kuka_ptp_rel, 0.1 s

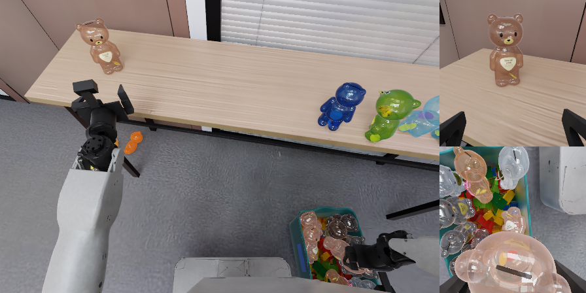R joints -24 -82 89 111 69 27 31, 164 -403 499, -16 7 -98, 7 100 6, 74. L joints -10 21 4 -118 24 22 -21, 585 377 857, 96 25 -9, 25 -97 0, 89. Torso joints -453. Base. Camera 159 58 1321, 48 0 -88, 0 -100 0

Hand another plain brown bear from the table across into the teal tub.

R: PTP_REL {A1 1.12, A2 0.94, A3 1.17, A4 -3.60, A5 4.38, A6 -1.56, A7 -2.44}
R: GRIP(62.8)
L: PTP_REL {A1 2.58, A2 -0.08, A3 -0.41, A4 2.65, A5 -0.13, A6 0.00, A7 -0.03}
L: GRIP(89.6)
